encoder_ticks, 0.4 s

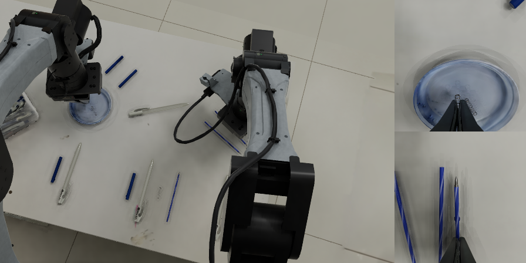R joints 7 131 103 -63 -4 -51, 432 -126 19, -1 8 -100, 85 -53 -5, 2. L joints 2 126 98 -64 0 -15, 409 205 34, -4 0 -100, 29 -96 -1, 3. Camera 134 -104 812, 31 7 -95, 22 -97 0
2128,3539,3222,1336,1998,1466,2,2075,3477,3160,1317,2047,1879,3

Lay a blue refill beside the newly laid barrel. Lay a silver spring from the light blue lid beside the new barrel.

2117,3331,3072,1319,2008,1627,0,2055,3308,3047,1279,2047,1917,0
